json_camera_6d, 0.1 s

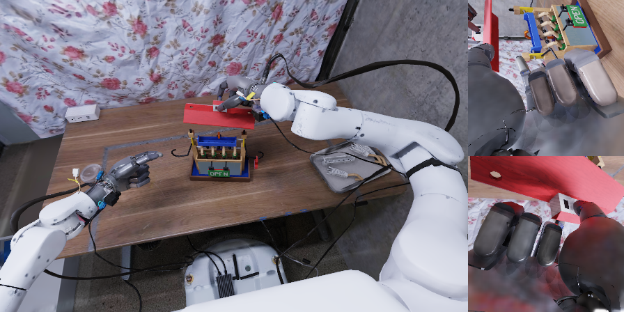R -47 -159 730, -56 41 72, -15 81 -57, 16, tips -42 -143 234, -44 -172 239, -20 -140 138, -1 -142 133, 16 -150 128. L -234 3 717, 99 -16 1, -3 -8 100, 33, tips -86 140 213, -85 186 218, -43 153 124, -25 150 119, -9 162 112. Camera 878, 0 -57 -83
{"right": {"position": [-0.047, -0.159, 0.730], "rotation": [0.816, 0.429, 0.386, -0.153, 0.805, -0.573], "gripper": 0.016, "thumb": [-0.042, -0.143, 0.234], "index": [-0.044, -0.172, 0.239], "middle": [-0.020, -0.140, 0.138], "ring": [-0.001, -0.142, 0.133], "little": [0.016, -0.150, 0.128]}, "left": {"position": [-0.234, 0.003, 0.717], "rotation": [0.153, 0.984, 0.086, -0.027, -0.083, 0.996], "gripper": 0.033, "thumb": [-0.086, 0.140, 0.213], "index": [-0.085, 0.186, 0.218], "middle": [-0.043, 0.153, 0.124], "ring": [-0.025, 0.150, 0.119], "little": [-0.009, 0.162, 0.112]}}

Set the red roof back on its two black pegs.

{"right": {"position": [-0.060, -0.138, 0.734], "rotation": [0.844, 0.368, 0.390, -0.119, 0.838, -0.532], "gripper": 0.000, "thumb": [-0.042, -0.143, 0.234], "index": [-0.044, -0.172, 0.239], "middle": [-0.020, -0.140, 0.138], "ring": [-0.001, -0.141, 0.133], "little": [0.016, -0.150, 0.128]}, "left": {"position": [-0.233, 0.003, 0.717], "rotation": [0.153, 0.984, 0.086, -0.027, -0.083, 0.996], "gripper": 0.034, "thumb": [-0.086, 0.141, 0.213], "index": [-0.085, 0.186, 0.218], "middle": [-0.043, 0.153, 0.124], "ring": [-0.025, 0.150, 0.119], "little": [-0.009, 0.162, 0.112]}}
